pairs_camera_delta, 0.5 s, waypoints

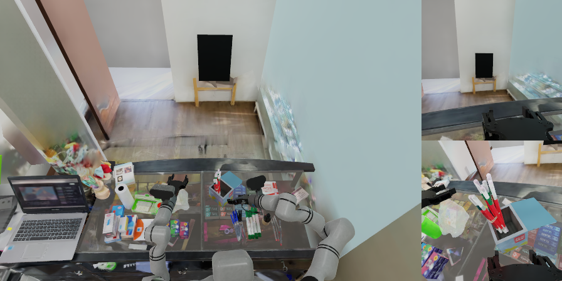R 116 280 1063, -47 18 87, 85 -17 49, 61. L -157 183 1109, 14 -49 86, 99 9 -11, 62. Camera 1091, 0 -68 -73

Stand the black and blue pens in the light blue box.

R: position x=+9 y=+44 z=+4 rotation rx=-27.2 ry=+20.5 rz=-2.9 grip=+1
